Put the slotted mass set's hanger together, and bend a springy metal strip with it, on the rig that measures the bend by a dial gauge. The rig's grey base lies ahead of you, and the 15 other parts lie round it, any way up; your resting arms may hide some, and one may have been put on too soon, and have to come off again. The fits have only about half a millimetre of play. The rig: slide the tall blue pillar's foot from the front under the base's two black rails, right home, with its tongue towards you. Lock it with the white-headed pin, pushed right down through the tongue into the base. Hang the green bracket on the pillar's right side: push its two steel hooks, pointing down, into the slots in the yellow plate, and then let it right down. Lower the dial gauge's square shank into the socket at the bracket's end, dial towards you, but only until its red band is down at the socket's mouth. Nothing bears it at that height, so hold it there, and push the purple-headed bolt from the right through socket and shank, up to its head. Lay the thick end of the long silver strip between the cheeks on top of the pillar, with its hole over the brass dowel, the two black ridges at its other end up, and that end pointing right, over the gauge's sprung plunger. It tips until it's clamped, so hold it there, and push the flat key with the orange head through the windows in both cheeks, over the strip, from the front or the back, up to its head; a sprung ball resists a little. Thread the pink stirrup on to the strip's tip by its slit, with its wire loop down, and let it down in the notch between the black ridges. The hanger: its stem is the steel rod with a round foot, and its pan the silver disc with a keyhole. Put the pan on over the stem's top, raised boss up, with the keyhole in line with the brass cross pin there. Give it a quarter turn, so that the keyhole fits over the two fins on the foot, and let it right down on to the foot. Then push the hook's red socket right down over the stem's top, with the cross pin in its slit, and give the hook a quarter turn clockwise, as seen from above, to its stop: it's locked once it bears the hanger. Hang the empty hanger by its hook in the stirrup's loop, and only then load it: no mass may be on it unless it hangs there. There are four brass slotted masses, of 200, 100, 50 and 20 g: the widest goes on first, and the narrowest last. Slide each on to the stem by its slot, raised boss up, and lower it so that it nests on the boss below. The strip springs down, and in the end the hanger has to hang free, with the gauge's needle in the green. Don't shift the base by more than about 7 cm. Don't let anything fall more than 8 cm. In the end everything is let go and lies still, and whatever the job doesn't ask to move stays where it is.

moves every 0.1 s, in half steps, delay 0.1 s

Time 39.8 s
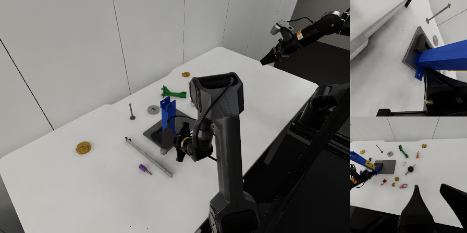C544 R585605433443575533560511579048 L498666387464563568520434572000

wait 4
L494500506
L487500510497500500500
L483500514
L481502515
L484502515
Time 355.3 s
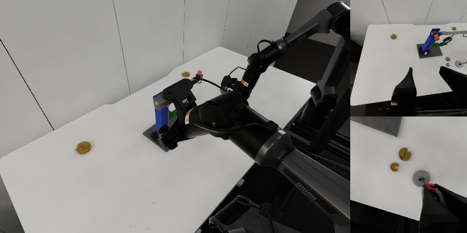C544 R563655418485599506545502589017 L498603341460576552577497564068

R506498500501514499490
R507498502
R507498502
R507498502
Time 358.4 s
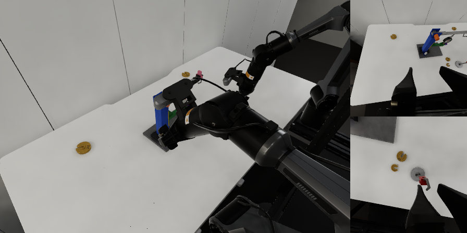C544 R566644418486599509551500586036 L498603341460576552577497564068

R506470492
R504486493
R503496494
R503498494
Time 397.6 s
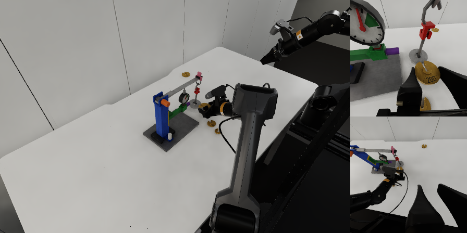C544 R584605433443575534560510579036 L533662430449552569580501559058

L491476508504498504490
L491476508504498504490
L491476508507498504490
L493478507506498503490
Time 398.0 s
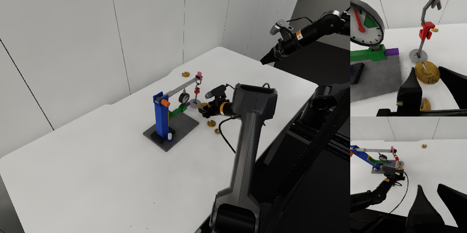C544 R584605433443575534560510579036 L533662431449552569581501559058

L491480505506498503490
L493482504
L494484503
L497488503
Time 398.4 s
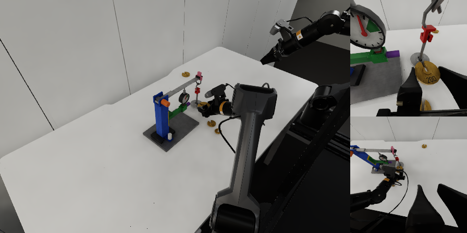C544 R584605433443575534560510579036 L532660431448550569580501560058

L500492503
hold
hold
hold
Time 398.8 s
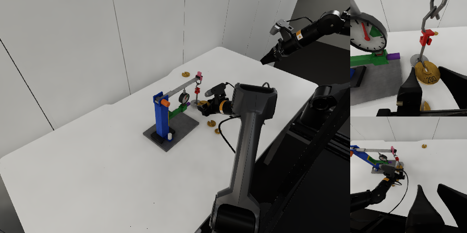C544 R584605433443575534560510579036 L532659431448549569580501560058

L496502504
L491502508
L484502515
L481506518
L481510521
L483518519493504501490
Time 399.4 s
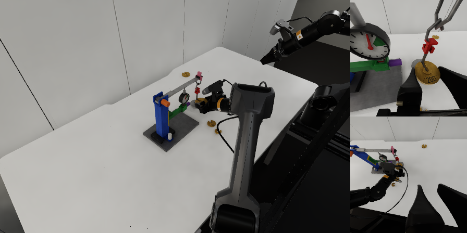C544 R584605433443575534560510579036 L528657435446547570579498562058

L483524519493504501490
L483524517492504500490
L490524510493504498490
L496526504493504498490
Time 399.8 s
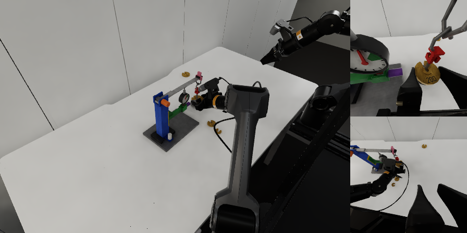C544 R584605433443575534560510579036 L524657438446547570579500561058

L500526503494504497490
L501526504494504497490
L500524506496504499490
L503524503496504499490
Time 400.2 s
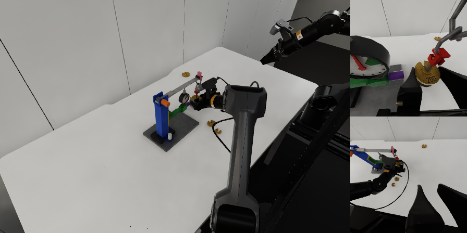C544 R584605433443575534560510579036 L523657439447548570579500561058

L504526501494504500490
L508528500496504499490
L510530499496504499490
L510532499496504499490
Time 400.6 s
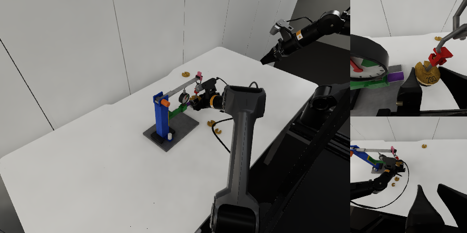C544 R584605433443575534560510579036 L523658439447548570580500561058

L511532497494504497490
L513532496494502497490
L513532496
L510528496
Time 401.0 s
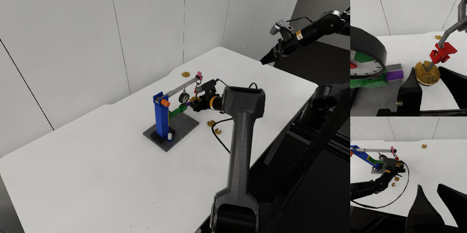C544 R584605433443575534560510579036 L523660439447548570580500561058

L509526497
L509522497
L509520497
L509520497
L509520497
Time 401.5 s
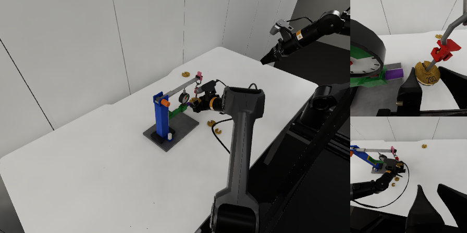C544 R584605433443575534560510579036 L523661439447548569579500561058

L509518497
L507512499
L507510499
L506508497
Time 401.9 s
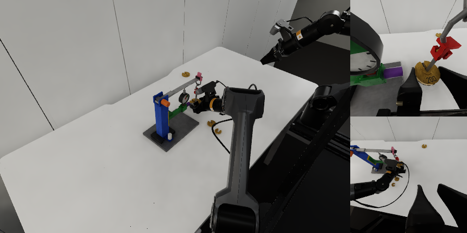C544 R584605433443575534560510579036 L523662439447549569580501560058

L504506499
L501506499
L501504499
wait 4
L500496500
L501490499
L500484500
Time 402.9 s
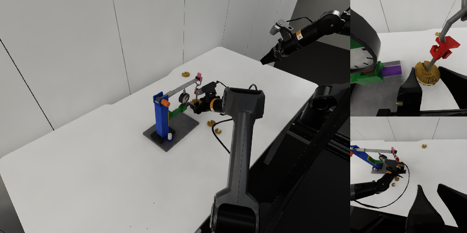C544 R584605433443575534560510579036 L524663438448550569580500560058

L500478500
L500474500
L500470500
L507474493
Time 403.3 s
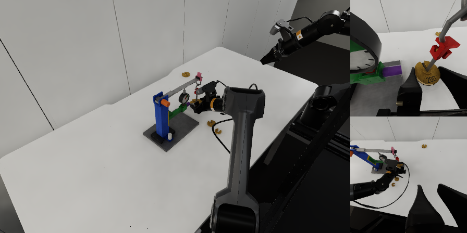C544 R584605433443575534560510579036 L524662438448551569580501560058

L516476488
L520478483
L522478482
L517480481
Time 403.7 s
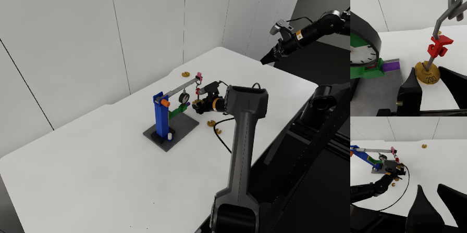C544 R584605433443575534560510579036 L528662436449552569581501559058

L513480482
L510482485
L504482490
L506482492
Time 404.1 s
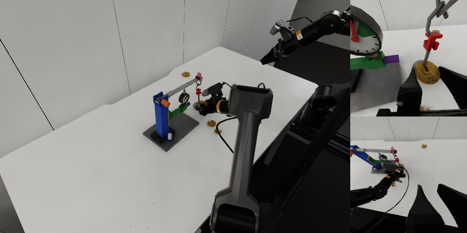C544 R584605433443575534560510579036 L530662433449551569580501559058

L506482492
L509482489
L506482489
L502482493
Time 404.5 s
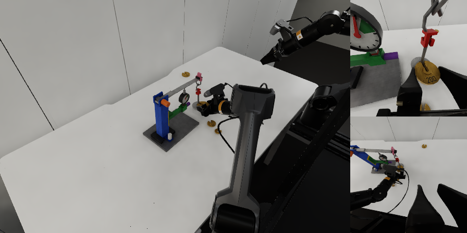C544 R584605433443575534560510579036 L532662432449551569581501559058

L497480497
L494480497
L494480497
L494480497
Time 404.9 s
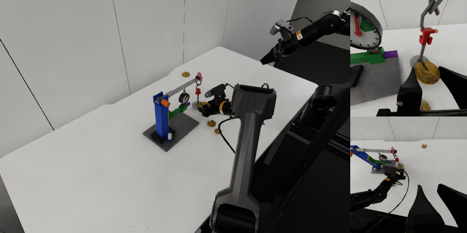C544 R584605433443575534560510579036 L532661431449551569581501559058

L494484500
L496486501
L497488503
L497492503
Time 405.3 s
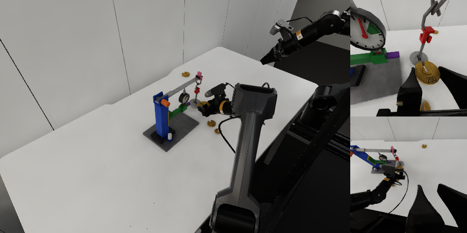C544 R584605433443575534560510579036 L532660431448550569580501560058

L499496501
hold
hold
hold
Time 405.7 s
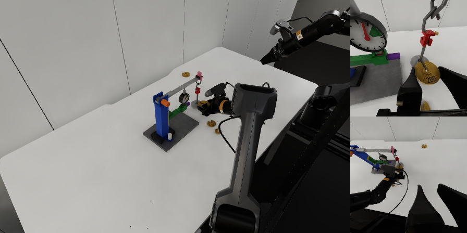C544 R584605433443575534560510579036 L532659431448550569580501560058

hold
hold
hold
hold
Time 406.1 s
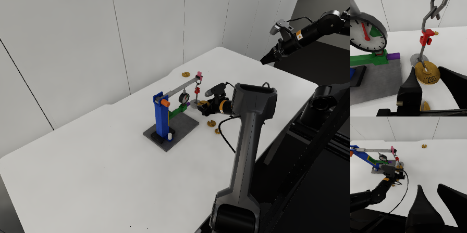C544 R584605433443575534560510579036 L532659431448550569580501560058

hold
hold
hold
hold
hold
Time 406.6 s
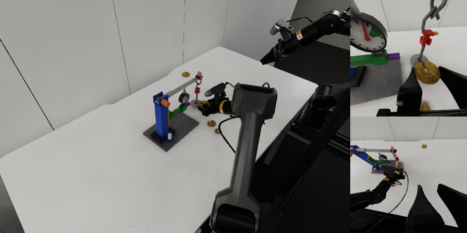C544 R584605433443575534560510579036 L532659431448550569580501560058

hold
L493502504
L487504510
L480504517
L476506521
L474510522
L476518521
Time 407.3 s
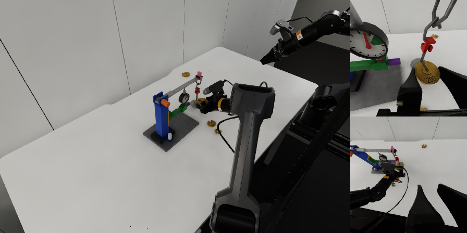C544 R584605433443575534560510579036 L529657434447548570579499561058

L476522521494504500490
L478520521494504500490
L486520514
L490518510
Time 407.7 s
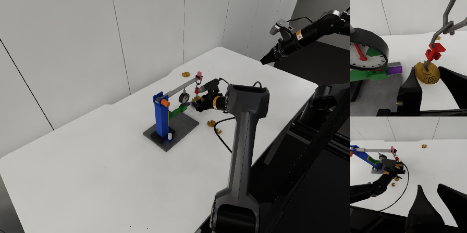C544 R584605433443575534560510579036 L525658437447548570579500561058

L494520508
L496520507
L494520508
L496522504
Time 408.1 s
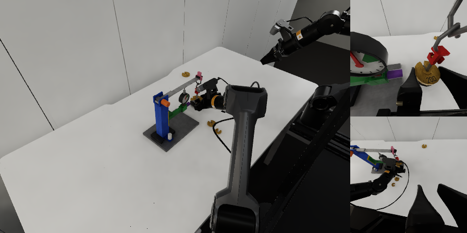C544 R584605433443575534560510579036 L524658438447548570580500561058

L499524504
L501526501
L501528501
L504528501
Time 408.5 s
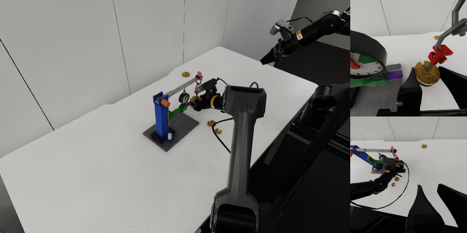C544 R584605433443575534560510579036 L524659439447548570580501560058

L506528500
L506528500
L504528499
L503524500
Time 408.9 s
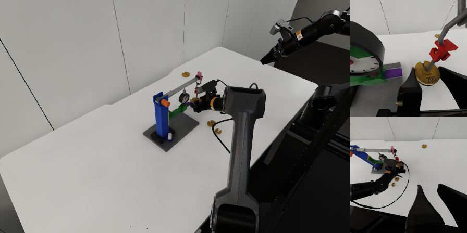C544 R584605433443575534560510579036 L524661438447549570580501560058

L503520500
L503518500
L501516501
L503516500
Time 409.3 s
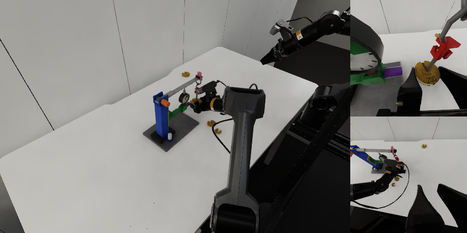C544 R584605433443575534560510579036 L524662438447549570580501560058

L501514499
L501512499
L501510499
L501508499
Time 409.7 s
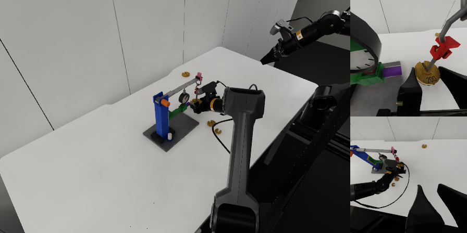C544 R584605433443575534560510579036 L524663438447549569580501560058

L501506499
L500504500
L500504500
L501504499
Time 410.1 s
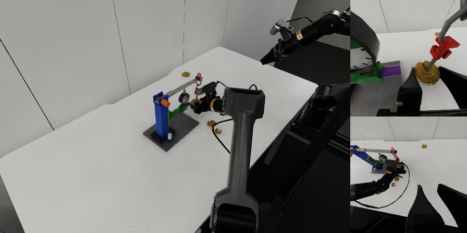C544 R584605433443575534560510579036 L524663439448549570580501560058

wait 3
L500502500500500500505
hold
L500498500500500500509
L501496501
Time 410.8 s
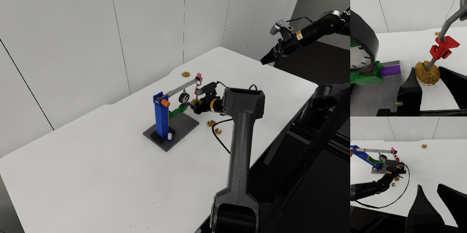C544 R584605433443575534560510579036 L524663439448549569580501560058

L500496500500500500514
L500496500
L500496500500500500496
L500496500500500500491
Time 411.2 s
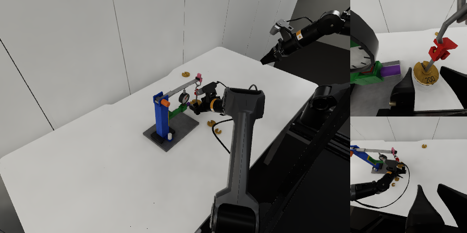C544 R584605433443575534560510579036 L524663439448549570580501560066

L500496500
L500496500
L501490499
L501486499
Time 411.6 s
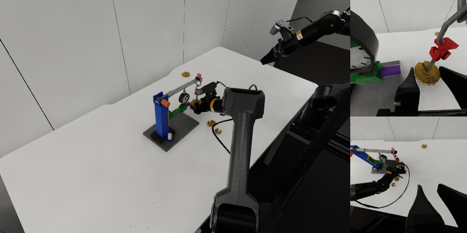C544 R584605433443575534560510579036 L524663439448550569580501560062

L507482490
L512480483
L517484478
L519486479
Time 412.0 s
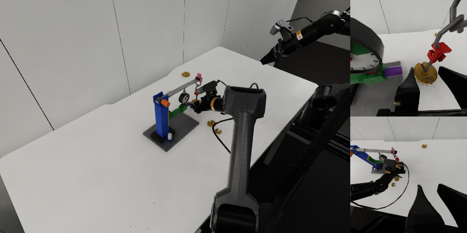C544 R584605433443575534560510579036 L525661437448550570581501559062

L516486482
L509488486
L506488486
L507488485
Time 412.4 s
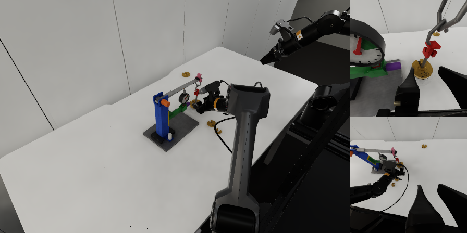C544 R584605433443575534560510579036 L527660435449550570581501559062

L509486483
L507486485
L504488487
L502492493
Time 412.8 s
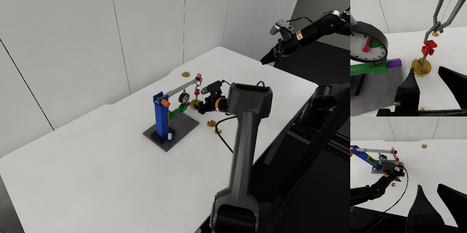C544 R584605433443575534560510579036 L529658434449550570581501559062

L500494494
L500494494
L500494494
L501494496
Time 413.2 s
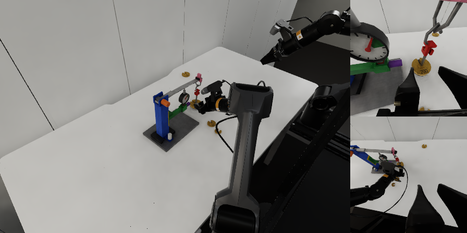C544 R584605433443575534560510579036 L529658433448550570581501559062

L500496497
hold
hold
hold
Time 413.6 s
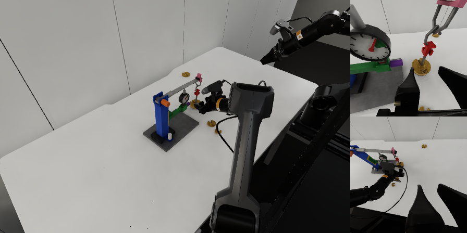C544 R584605433443575534560510579036 L529657433448549570580501560062

hold
R484496512501502501506 L513490485
R467492526503500503506 L526478467
R448484541504502507515 L539464451
R434482553507500507512 L545458446
R431482558507502507506 L543456444501500499500
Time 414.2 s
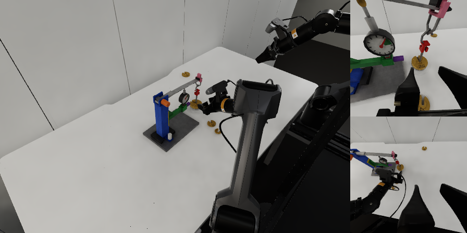C544 R578604438442573535560510579053 L534652426448549570580501559062

R431486561508502509510 L526444464506504492500
R431490564508502509510 L509430483512508486500
R432494562507502507505 L497424497513510482500
R434496564507502507500 L489424508515514480500
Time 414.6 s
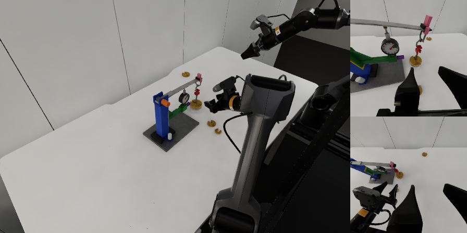C544 R567605447441572537560509579062 L538640421453548574582493557062

R434500564507502510500 L480424514515518480500
R434504564507502510500 L476426515515520480500
R435508565505502509500 L474424508513520482500
R435510565505504509500 L473426501512522483500
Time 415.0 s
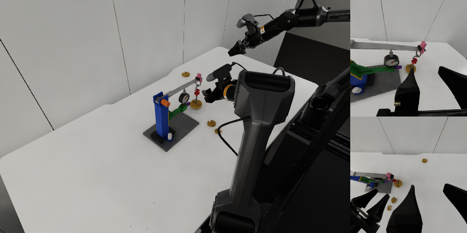C544 R556607456439569539560509579062 L534626423464545582584478549062

R438512565507504507500 L472426497510522485500
R441516565508504509500 L471430484507522487500
R442520567508504509500 L469432474504520490500
R445522567508504509500 L469436468503520492500
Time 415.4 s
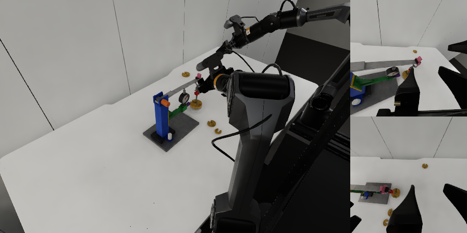C544 R546612466437566542561509578062 L528613420477542588587468538062

R446526565508504509500 L470444460500518494500
R449530566508504509500 L468450450496518496500
R451532564507506507500 L470456443494516497500
R454536564507506507500 L469466436492514500500
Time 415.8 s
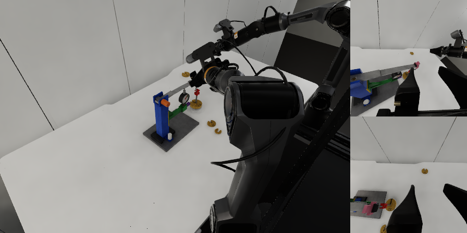C544 R538619476436563545562508578062 L522602413486542590588463531062

R456538564507506507500 L470474429489512503500
R459540564510504507500 L470480426487512504500
R461544563510504507500 L470488423483508505500
R463546563510506507500 L469496419482504504500
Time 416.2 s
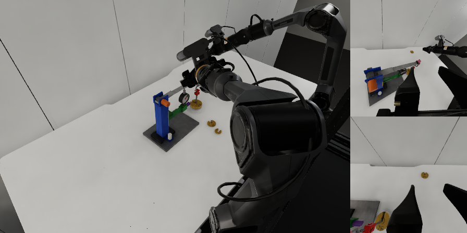C544 R531628484436560548564507577062 L517596401490545589590466527062

R466548560510506507500 L466502416480500505500
R471552559510506507500 L468508415479498507500
R472554557510506507500 L469512416477496505500
R475554558508506506500 L468516415477494505500
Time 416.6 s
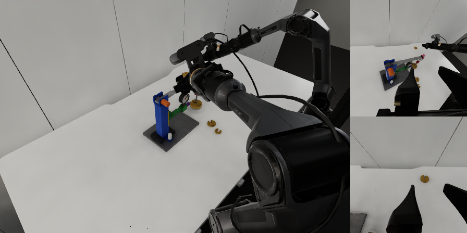C544 R526639493436557551565505575062 L512595387487552584591472531062

R478556555510506504500 L468518415477492505500
R483558552510506504500 L469520413477490505500
R485560551511506506500 L469522413476488507500
R488558548510506507500 L471524412474486505500
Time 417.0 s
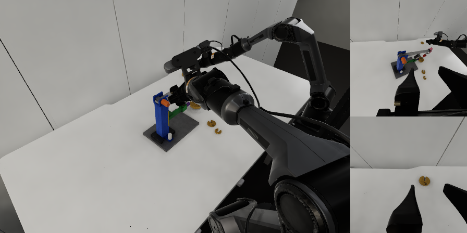C544 R523651499437554555567503574062 L507596373481560578590478539062

R492556544510506504500 L469524410474484505500
R494554542508508506500 L471526409474484505500
R495532530507506504500 L480520439482488504500
R495520527507504504500 L481520440483488503500
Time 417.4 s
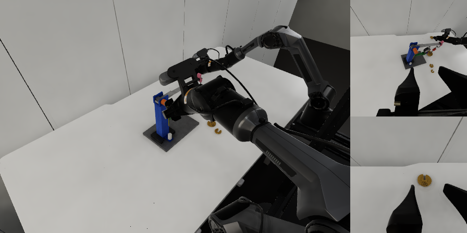C544 R522662504437552558569502573062 L503599359473567569587486548062

R494512523506502503500 L480520439483484503500
R492510524504502504500 L480520436482484501500
R495510521 L483518442482486501500
R497506517 L485516456484490501500
